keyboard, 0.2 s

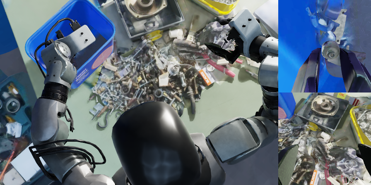R 201 812 318, -61 59 53, 68 5 73, 82. L -200 936 326, 0 89 45, 53 38 -76, 24. Camera 1016, 0 98 20, 100 0 0

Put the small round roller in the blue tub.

L> f9 x24
